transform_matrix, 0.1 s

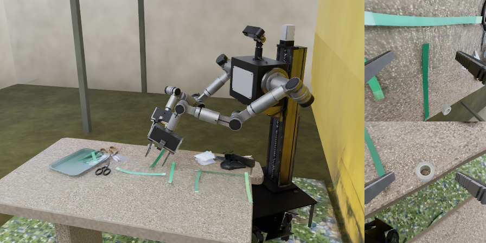R 537 -224 61, 56 28 -79, 44 -90 0, 92. L 617 73 64, 38 -19 -91, 73 -53 42, 92. Camera 1026 1618 851, -32 -88 -34, -94 34 0
right matrix: 0.704 0.443 0.555 0.537 0.348 -0.896 0.275 -0.224 0.619 -0.001 -0.785 0.061; gripper: 0.092
left matrix: 0.565 0.733 0.379 0.617 0.823 -0.534 -0.194 0.073 0.060 0.421 -0.905 0.064; gripper: 0.092

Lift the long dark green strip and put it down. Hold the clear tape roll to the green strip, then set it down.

right matrix: 0.702 0.446 0.555 0.537 0.353 -0.895 0.273 -0.223 0.618 0.004 -0.786 0.062
left matrix: 0.565 0.733 0.378 0.617 0.823 -0.534 -0.194 0.073 0.059 0.421 -0.905 0.063
